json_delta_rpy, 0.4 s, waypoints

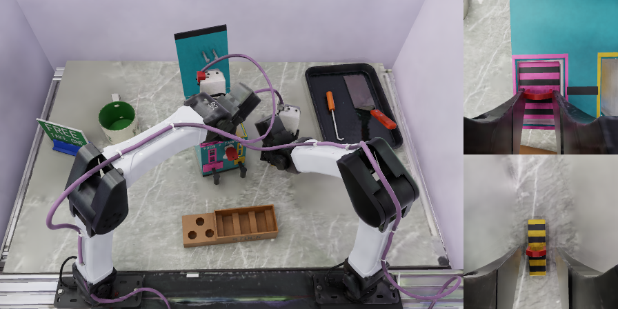R 379 -144 32, 69 -12 -72, -18 -98 0, 39. L 360 52 179, 68 20 -71, 27 -96 -1, 28. Camera -174 22 975, 50 -3 -87, -2 -100 3

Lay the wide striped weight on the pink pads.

{"right": {"position": {"x": 1.1, "y": 0.6, "z": 1.2}, "rotation": {"roll": 0.2, "pitch": -0.2, "yaw": 0.5}, "grip": 0.00}, "left": {"position": {"x": -0.2, "y": -0.4, "z": 2.0}, "rotation": {"roll": -0.2, "pitch": 0.3, "yaw": -0.7}, "grip": 0.47}}
